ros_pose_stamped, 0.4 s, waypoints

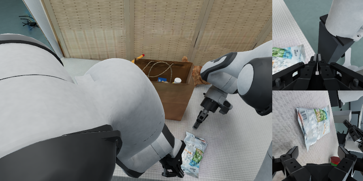R 395 -237 63, -68 46 -57, -47 32 82, 85. L 180 -144 70, -36 -60 -72, -87 49 2, 2. Camera 7 40 789, 63 3 -78, 9 -100 3
right_pose: {position: {x: 0.3955, y: -0.2368, z: 0.0635}, orientation: {x: 0.413, y: -0.784, z: -0.409, w: 0.218}}
right_gripper: {position: 0.0848}
left_pose: {position: {x: 0.1797, y: -0.1445, z: 0.0703}, orientation: {x: 0.471, y: -0.798, z: 0.180, w: 0.330}}
left_gripper: {position: 0.0015}

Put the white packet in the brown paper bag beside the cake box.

right_pose: {position: {x: 0.3926, y: -0.2364, z: 0.0630}, orientation: {x: 0.415, y: -0.783, z: -0.410, w: 0.218}}
right_gripper: {position: 0.0849}
left_pose: {position: {x: 0.1798, y: -0.1624, z: 0.0615}, orientation: {x: 0.466, y: -0.797, z: 0.193, w: 0.332}}
left_gripper: {position: 0.0000}
